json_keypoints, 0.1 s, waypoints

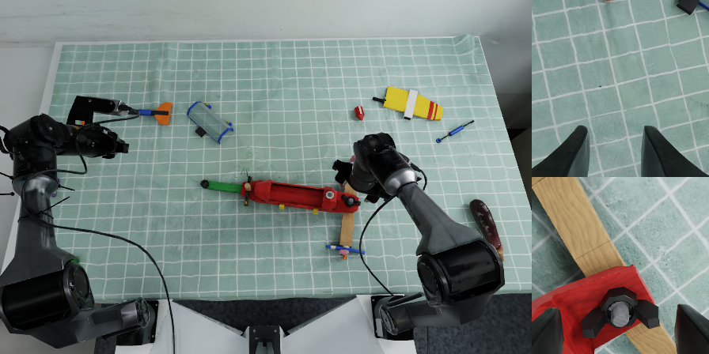R 283 -230 101, -2 -8 -100, -61 -79 8, 59. L 363 332 207, 37 -17 -91, -23 -97 9, 27. Camera 6 0 928, 36 -1 -93, -2 -100 0
{"right": {"points": [284.7, -220.1, 220.8, 306.9, -199.0, 98.2, 258.6, -261.1, 104.2]}, "left": {"points": [319.1, 352.8, 317.2, 357.8, 309.7, 209.5, 368.3, 355.0, 205.3]}}

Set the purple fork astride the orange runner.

{"right": {"points": [285.7, -219.5, 220.8, 307.2, -198.9, 98.0, 258.5, -260.9, 104.5]}, "left": {"points": [307.9, 376.4, 312.5, 348.9, 338.5, 203.8, 352.7, 384.1, 199.1]}}
